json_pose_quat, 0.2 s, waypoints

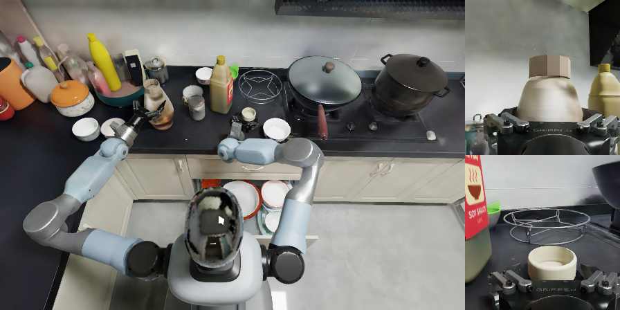R 739 -128 12, 91 -32 -24, -33 -94 0, 93. L 682 295 176, 85 -49 22, -50 -87 0, 99. Camera -157 -27 980, 55 -2 -83, 1 -100 3
{"right": {"position": [0.739, -0.128, 0.012], "rotation": [0.104, 0.776, -0.134, 0.607], "gripper": 0.093}, "left": {"position": [0.682, 0.295, 0.176], "rotation": [0.202, 0.604, -0.161, 0.754], "gripper": 0.099}}

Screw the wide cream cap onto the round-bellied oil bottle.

{"right": {"position": [0.741, -0.130, 0.013], "rotation": [0.106, 0.775, -0.137, 0.608], "gripper": 0.052}, "left": {"position": [0.684, 0.296, 0.180], "rotation": [0.201, 0.601, -0.161, 0.757], "gripper": 0.060}}
